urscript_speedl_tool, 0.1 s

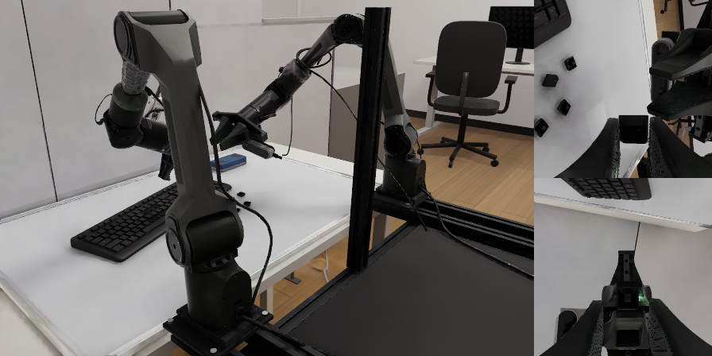R -112 305 1011, -63 37 -69, 77 18 -61, 25. L -153 303 956, 50 43 75, 40 -88 24, 15. Camera 480, 0 36 93, 100 0 0

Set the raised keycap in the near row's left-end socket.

speedl(in_tool([0.000, 0.000, 0.000, 0.00, 0.00, 0.00]), a=5) # right
rq_move(193) # right
speedl(in_tool([0.000, 0.000, 0.000, 0.00, 0.00, 0.00]), a=5) # left
rq_move(234) # left
